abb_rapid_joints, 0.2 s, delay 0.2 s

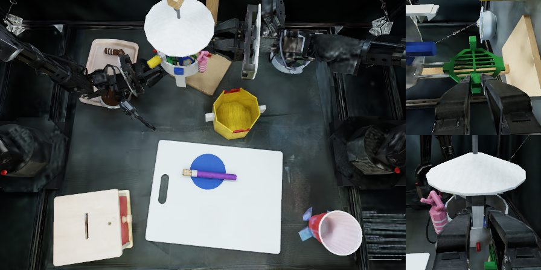R joints -37 0 38 -45 -46 35, 195 -10 269, 10 99 -3, 100 -10 -1, 13. L joints 44 27 54 31 -83 84, 220 88 112, 23 -97 -1, -3 0 -100, 11. Camera -117 2 721, 24 -2 -97, -1 -100 1
T_ROB_R: MoveAbsJ [-37.3,-0.2,37.5,-45.2,-46.1,35.4], vmax, fine, tool0;
T_ROB_R: g_MoveTo 13.3;
T_ROB_L: MoveAbsJ [44.4,27.0,54.0,30.9,-83.4,83.6], vmax, fine, tool0;
T_ROB_L: g_MoveTo 11.1;

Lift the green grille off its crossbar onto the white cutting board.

T_ROB_R: MoveAbsJ [-37.3,-0.3,37.5,-45.2,-46.1,35.2], vmax, fine, tool0;
T_ROB_R: g_MoveTo 0.0;
T_ROB_L: MoveAbsJ [44.3,25.6,54.1,31.0,-82.1,82.8], vmax, fine, tool0;
T_ROB_L: g_MoveTo 0.0;
